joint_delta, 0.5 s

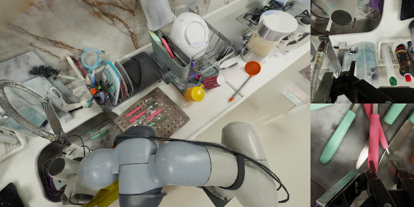R joints 57 66 0 -82 12 151 -93, 371 289 34, -5 10 -99, -65 -76 -4, 28. L joints 5 -63 5 -159 2 125 9, 346 352 594, 48 2 -88, 2 100 3, 88. Camera 131 -47 1014, 36 -26 -90, -58 -81 0

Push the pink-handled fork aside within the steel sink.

R500541501552499495501499 L500500500500500500500501
